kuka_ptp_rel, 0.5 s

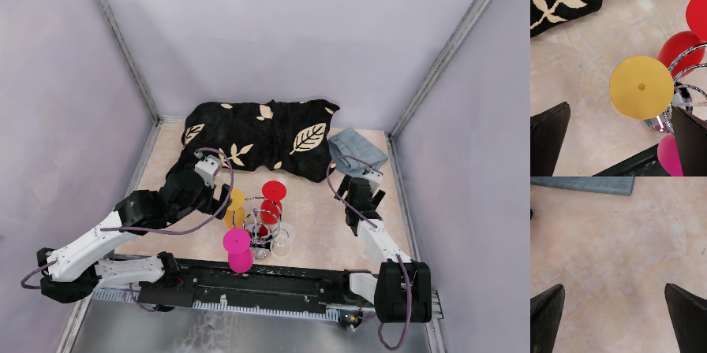R joints 5 67 32 -2 24 18, 324 -338 113, 76 -34 -55, -43 -90 -4, 89. L joints -56 53 72 -54 -24 -17, 190 135 313, 75 -39 -53, -46 -89 1, 89. Camera -179 -30 1000, 54 3 -84, 8 -100 1

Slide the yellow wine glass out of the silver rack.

L: PTP_REL {A1 -6.51, A2 0.42, A3 -2.45, A4 -1.23, A5 -2.63, A6 -2.85}
